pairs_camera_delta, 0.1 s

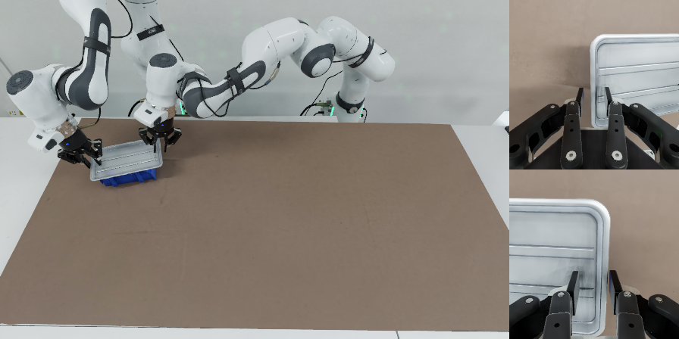R -546 -23 978, 7 56 83, -95 28 -11, 32. L -335 -74 1019, -27 63 72, -92 5 -39, 32. Camera 881, 1 -60 -80

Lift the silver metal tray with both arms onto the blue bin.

R: position x=-13 y=-28 z=-44 rotation rx=-1.2 ry=-0.2 rz=+0.6 grip=+1 | L: position x=+19 y=-30 z=-33 rotation rx=+0.2 ry=+0.1 rz=-0.2 grip=+1
